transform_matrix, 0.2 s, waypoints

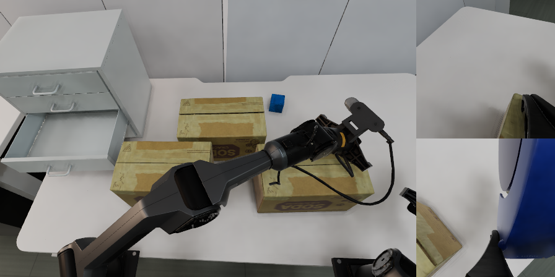R 133 -425 177, 41 -37 -84, -64 -77 2, 58. L 305 -309 181, 36 -71 -61, -90 -44 -1, 0. Camera -11 9 705, 53 8 -84, 3 -100 -8
right matrix: 0.647 -0.643 0.411 0.133 -0.529 -0.766 -0.366 -0.425 0.549 0.019 -0.835 0.177; gripper: 0.058
left matrix: 0.263 -0.896 0.357 0.305 -0.550 -0.443 -0.708 -0.309 0.793 -0.010 -0.609 0.181; gripper: 0.000

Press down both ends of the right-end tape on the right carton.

right matrix: 0.638 -0.653 0.408 0.132 -0.537 -0.757 -0.371 -0.427 0.551 0.018 -0.834 0.175; gripper: 0.018
left matrix: 0.277 -0.896 0.345 0.302 -0.578 -0.443 -0.685 -0.308 0.767 -0.010 -0.641 0.155
